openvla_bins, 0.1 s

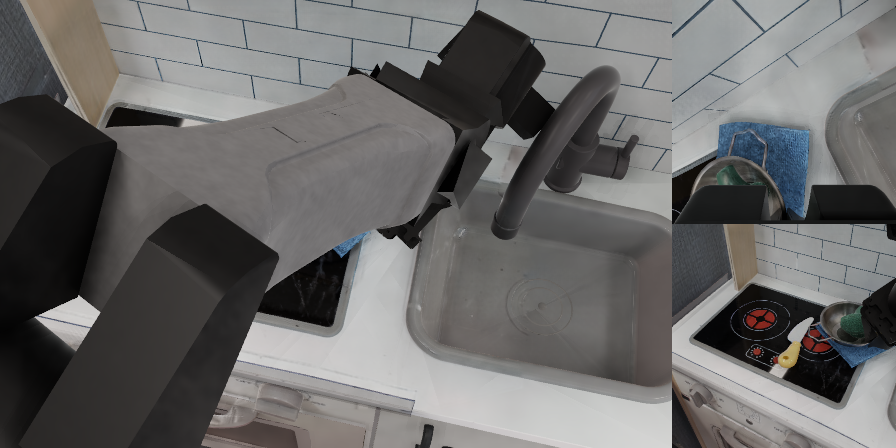R 24 -13 642, -3 -4 100, 72 69 5, 3. Camera 597, 0 -48 -88

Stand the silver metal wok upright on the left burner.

118 126 125 128 128 128 0
